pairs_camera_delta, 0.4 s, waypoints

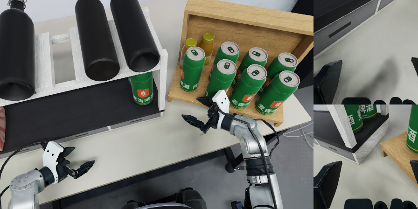R 113 11 681, -78 -34 52, 61 -57 55, 86. L -232 159 666, 55 -29 79, 82 36 -44, 86. Camera 681, 0 -50 -87

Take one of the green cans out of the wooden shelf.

R: position x=+27 y=+0 z=-27 rotation rx=+1.7 ry=+2.4 rz=+5.1
